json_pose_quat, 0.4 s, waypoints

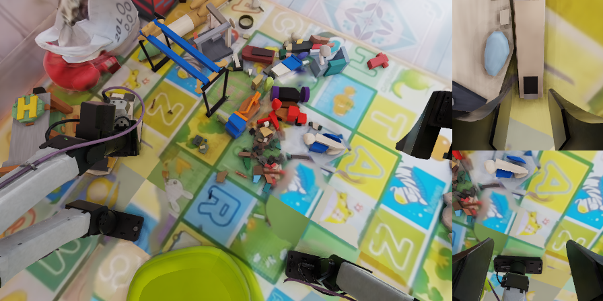R 280 -351 314, 46 2 -89, 3 -100 -1, 87. L 232 314 28, 47 8 -88, 18 -98 0, 44. Camera 95 -19 697, 26 6 -96, 21 -98 0
{"right": {"position": [0.280, -0.351, 0.314], "rotation": [0.009, -0.971, -0.012, -0.238], "gripper": 0.087}, "left": {"position": [0.232, 0.314, 0.028], "rotation": [0.020, -0.966, -0.088, -0.243], "gripper": 0.044}}

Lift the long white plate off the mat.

{"left": {"position": [0.235, 0.314, 0.020], "rotation": [0.019, -0.965, -0.088, -0.248]}}
